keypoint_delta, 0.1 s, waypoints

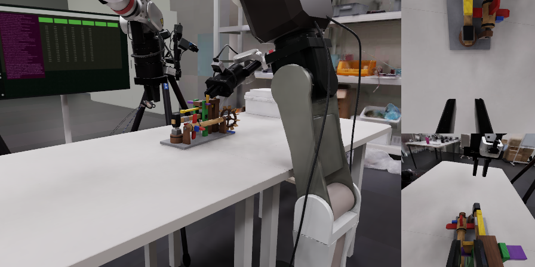R 35 143 1214, -62 39 -68, -76 -8 65, 14. L -160 133 1053, 8 99 10, 76 0 -65, 22. Camera 316, 0 24 97, 100 0 0

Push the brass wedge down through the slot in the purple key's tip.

R500503500489500509510503491 L500500500497500503504500497
